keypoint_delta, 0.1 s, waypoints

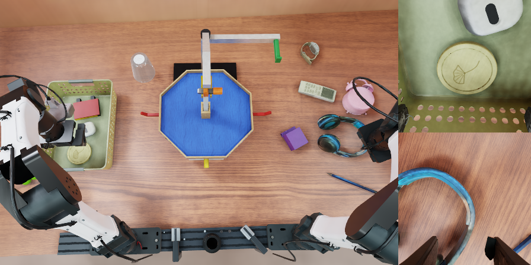R 483 795 223, 27 96 12, 35 1 -94, 44. L -397 804 235, 1 100 -9, 100 0 5, 93. Camera 895, -1 95 32, 100 1 0

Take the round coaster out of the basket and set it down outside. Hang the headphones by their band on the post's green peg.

R497511495489503500495501492 L500500500505500500496499500
